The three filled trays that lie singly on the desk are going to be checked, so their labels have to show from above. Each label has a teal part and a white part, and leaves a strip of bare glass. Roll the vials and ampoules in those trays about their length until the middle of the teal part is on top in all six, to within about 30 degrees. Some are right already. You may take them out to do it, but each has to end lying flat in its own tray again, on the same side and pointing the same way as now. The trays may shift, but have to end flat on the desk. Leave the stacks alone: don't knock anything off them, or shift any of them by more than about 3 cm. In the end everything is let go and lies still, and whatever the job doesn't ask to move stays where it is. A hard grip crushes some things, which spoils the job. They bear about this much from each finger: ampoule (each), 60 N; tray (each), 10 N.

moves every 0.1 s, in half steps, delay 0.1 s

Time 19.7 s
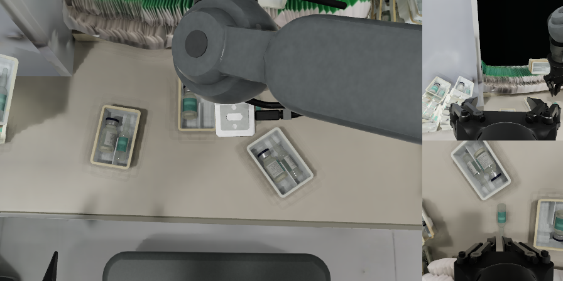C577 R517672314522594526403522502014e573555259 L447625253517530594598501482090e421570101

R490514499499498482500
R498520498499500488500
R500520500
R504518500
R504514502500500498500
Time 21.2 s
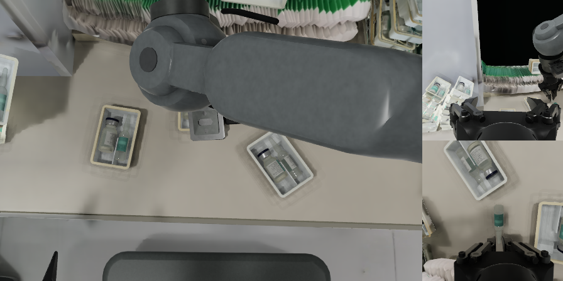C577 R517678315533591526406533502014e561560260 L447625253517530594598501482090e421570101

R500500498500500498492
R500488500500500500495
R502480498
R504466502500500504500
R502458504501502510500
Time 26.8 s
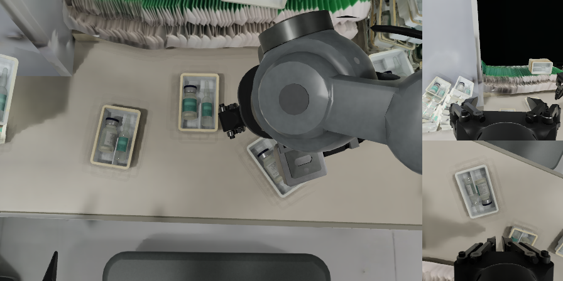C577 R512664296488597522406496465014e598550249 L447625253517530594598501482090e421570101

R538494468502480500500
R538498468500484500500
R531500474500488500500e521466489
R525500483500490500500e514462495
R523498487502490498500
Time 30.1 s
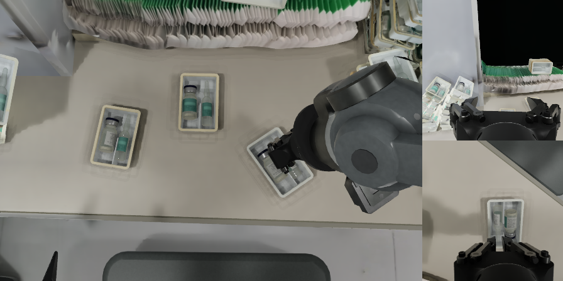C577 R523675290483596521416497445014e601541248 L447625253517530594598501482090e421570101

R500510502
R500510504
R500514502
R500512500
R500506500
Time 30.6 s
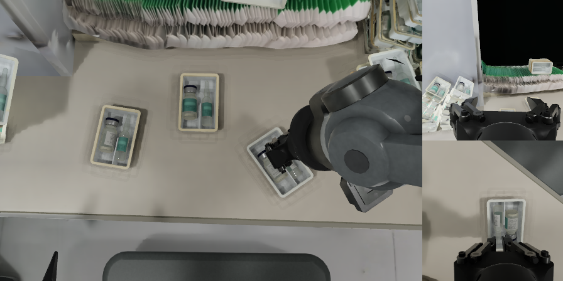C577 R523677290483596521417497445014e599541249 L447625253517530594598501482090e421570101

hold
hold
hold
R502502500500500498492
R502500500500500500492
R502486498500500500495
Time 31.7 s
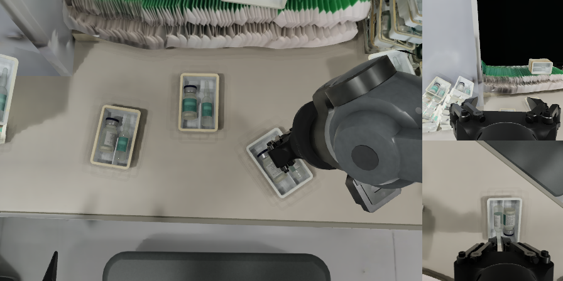C577 R523671290485597521417499445010e599538249 L447625253517530594598501482090e421570101

R451482491513484483491e440480538
R449492489517478477491
R439498484517476479491
R439502482517478479491
R439504480517478479491
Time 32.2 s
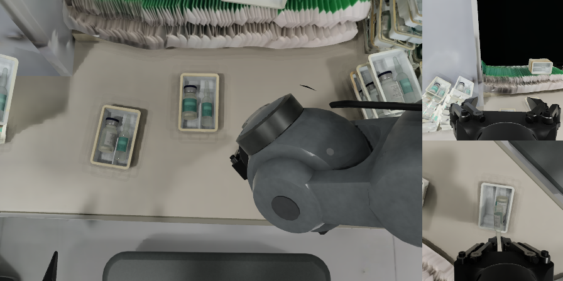C577 R512667289499594535428524435010e583536257 L447625253517530594598501482090e421570101

R437504478519476481491
R445504479517478483491
R451504481515480485491
R463508486513486489491e466550504
R471516490510490491491e484560497
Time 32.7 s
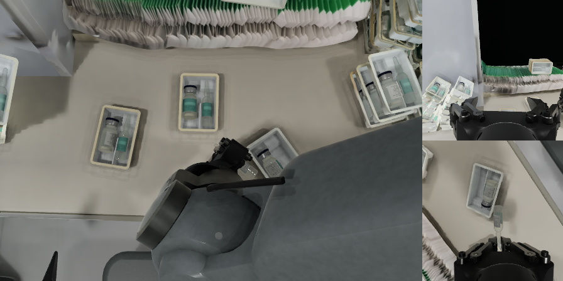C577 R501668287506586550445544429010e566542262 L447625253517530594598501482090e421570101

R483528489504496496491
R492530496
R498526498e504540492
R500522498502500498491e510540491
R502518498
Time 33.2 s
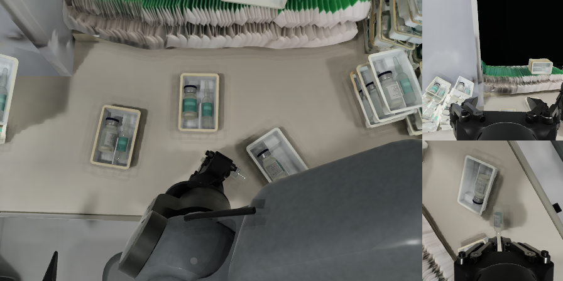C577 R499674285506585552448547429010e564551261 L447625253517530594598501482090e421570101

R500514500
R500510502
R498510500e508522494
R498510498e510522493
R502510500
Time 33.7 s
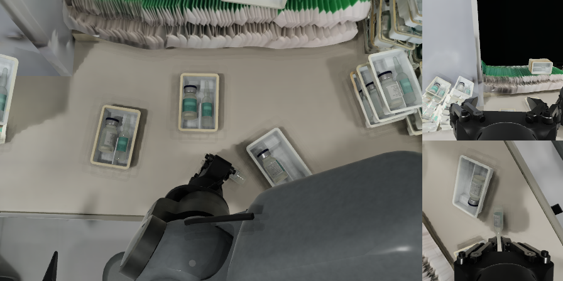C577 R499677285507585552448548429010e565556260 L447625253517530594598501482090e421570101

R502506502
R502504502
hold
hold
hold
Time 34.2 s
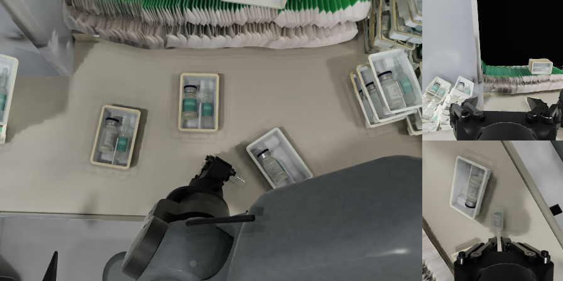C577 R499678285507585552448548429010e565558260 L447625253517530594598501482090e421570101

R500498502500500500514
hold
R500490498
R500482492500502500494
R497472490494500504491
R495466490491500511493
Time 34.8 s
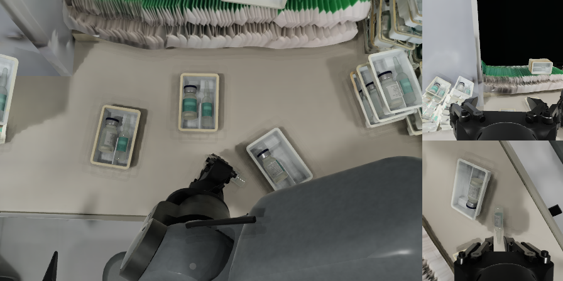C577 R498676283506586550447546428015e568556260 L447625253517530594598501482090e421570101

R502470502483502515500
R504480504477502517500
R511484515475502519500
R509490516473502522500
R515492521473504522500e545444489
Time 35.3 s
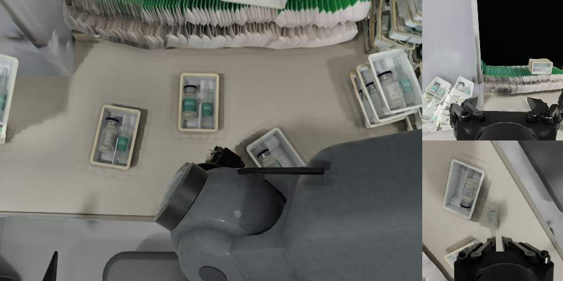C577 R498673281492594532443522421014e579548258 L447625253517530594598501482090e421570101

R513492521471504524500e532444494
R517492525473502522500
R519496525473502520500
R517500519471502520500e508478498
R515500519471502520500e494480502
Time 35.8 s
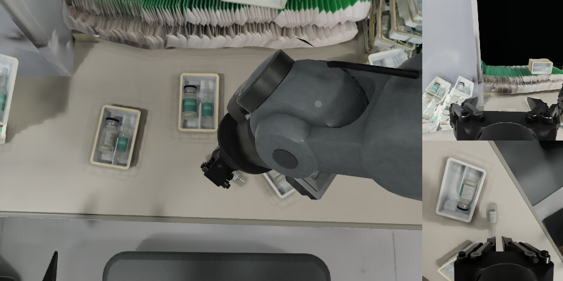C577 R498672282471596504441486420014e587541256 L447625253517530594598501482090e421570101

R515500521473502520500
R511504517473502520500
R513508513475502517500e477512509
R511510509477502515500e467512514
R504512508483500511500
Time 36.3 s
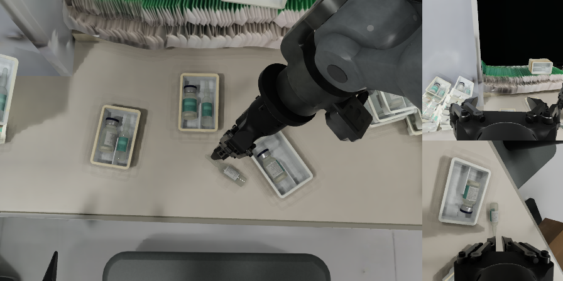C577 R500671285451585479447453429014e585542257 L447625253517530594598501482090e421570101

R500518506488500507500
R496522498492500504500
R494522496
R494520494e474506507
R494514494498498502500e475502509
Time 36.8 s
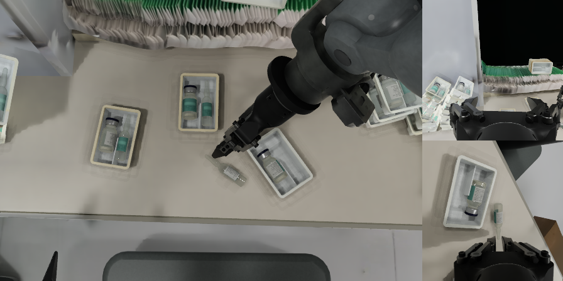C577 R500675285448581475449446433014e580546258 L447625253517530594598501482090e421570101

R496512496
R494510500
R492512492
R492510494
R494506496
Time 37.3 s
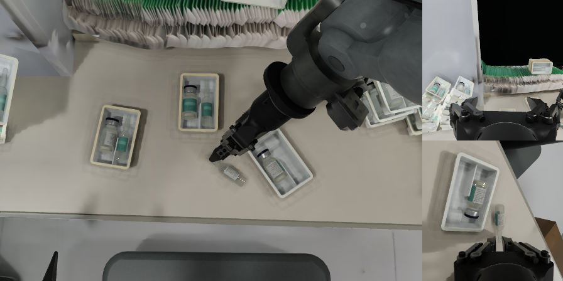C577 R499678284448581473450446433014e577547259 L447625253517530594598501482090e421570101

R496502498
R496500500
R496500500
R496500498
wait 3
R498500500500500500492
R500500500500500500492
R500494500500500500495
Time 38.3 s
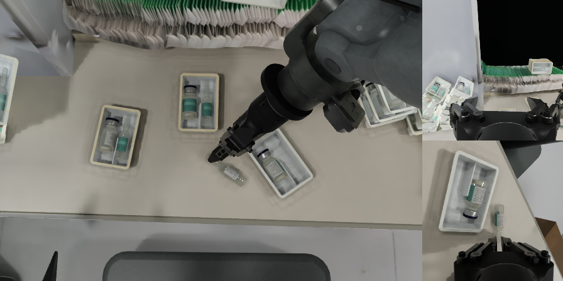C577 R498678284448581474450446433009e577547259 L447625253517530594598501482090e421570101

R500486500
R502482502506500494500
R502482506513502489500
R498482502519500487491
R498486502523500485491e502448502
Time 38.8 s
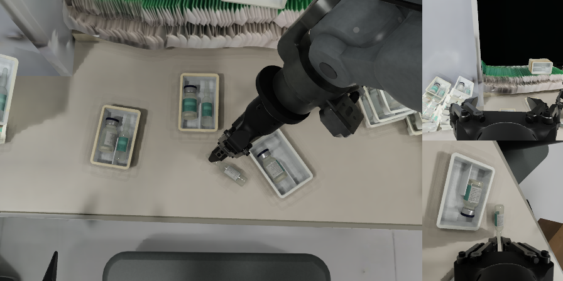C577 R498677284453586479447453429009e578542259 L447625253517530594598501482090e421570101

R496486500525500483491e494448502
R500492496527498478491
R496492494529496478491
R496492492529496478491
R494492492529498480491
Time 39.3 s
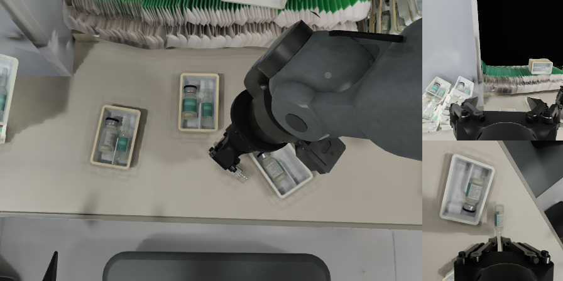C577 R499676286470595503440484422009e576533260 L447625253517530594598501482090e421570101

R492494492527498480491
R492496492527498478491
R488496495529496478491e474526507
R487496491529496480491e476540505
R487502485525498483491
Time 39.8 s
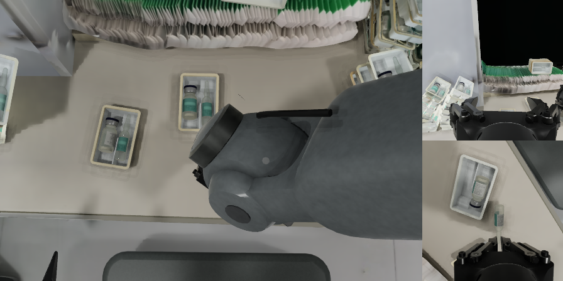C577 R500674287490595530441519422009e569533262 L447625253517530594598501482090e421570101

R489502485523498483491
R487502489521498483491e470554502
R491506488515498487491e492564496
R489510489510500493491
R498512494506500496491
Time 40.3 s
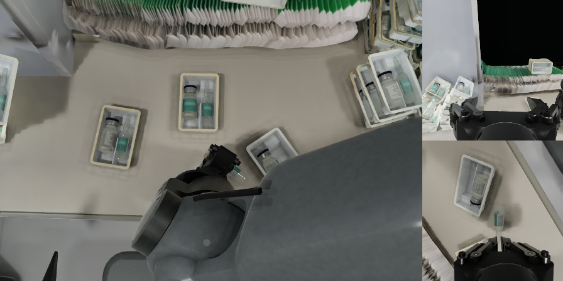C577 R499675286504587549445543428009e563546262 L447625253517530594598501482090e421570101

R494512498504498498491e512544491
R498512500504500496491e521550489
R502512498
R500510500
R502508504e518524493
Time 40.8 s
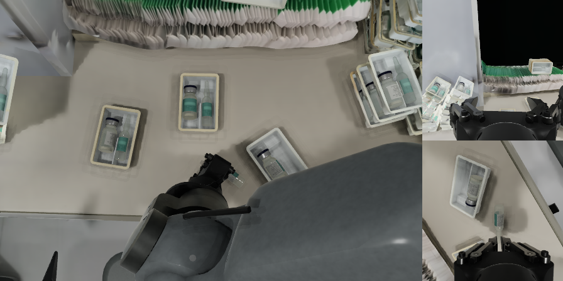C577 R498677285506586550447546429009e563553261 L447625253517530594598501482090e421570101

R502506502e518522493
R504504500
R502500504
R500500504
hold
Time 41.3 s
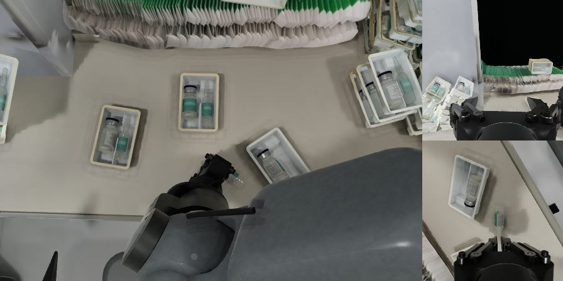C577 R498678285506586550446545429009e565556260 L447625253517530594598501482090e421570101

R500498502500500500514
R500498500500500500505
R500490496
R500482492e516502497
R497472490494500506500e532490496
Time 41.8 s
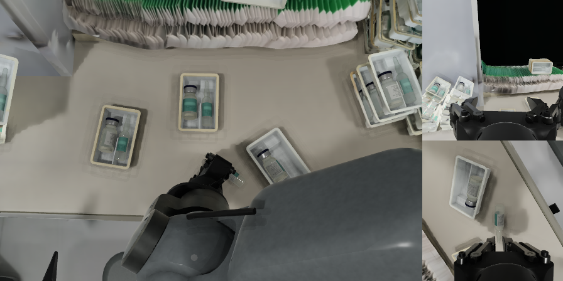C577 R498676285506586551447546429014e567555260 L447625253517530594598501482090e421570101

R499470488489500511500
R504474498483500513500
R506482504479500517500
R511488513475502519500
R513492513473502520500e544446493
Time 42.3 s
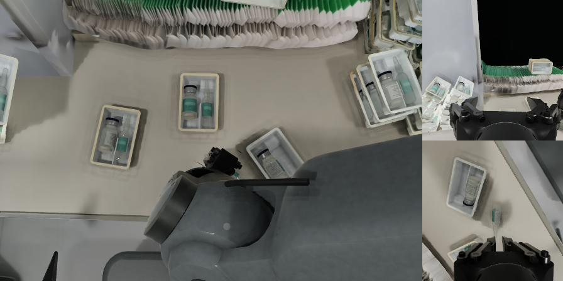C577 R497672282495593536444527422014e577549259 L447625253517530594598501482090e421570101

R513492519475504519500e534444494
R515494521475502517500
R517498519475502519500
R517500519475504519500
R517500515473504520500e506470500
